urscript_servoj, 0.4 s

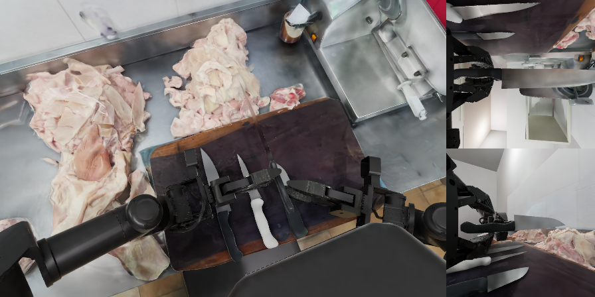R joints 49 -36 -12 -122 -104 43 28, 239 -124 163, 56 83 -1, -1 0 -100, 51. L joints -60 44 -106 -105 133 12 -30, 275 -119 153, 0 -100 0, -1 0 100, 28. Camera 169 56 807, 31 -10 -95, -31 -95 0
servoj([0.8526, -0.6266, -0.2170, -2.1315, -1.8239, 0.7491, 0.4903]) # right
rq_move(116) # right
servoj([-1.0446, 0.7740, -1.8575, -1.8377, 2.3188, 0.2158, -0.5158]) # left
rq_move(179) # left

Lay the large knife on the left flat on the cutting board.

servoj([0.8553, -0.6218, -0.2177, -2.1304, -1.8180, 0.7431, 0.4870]) # right
rq_move(114) # right
servoj([-1.0453, 0.7727, -1.8546, -1.8388, 2.3199, 0.2180, -0.5191]) # left
rq_move(255) # left
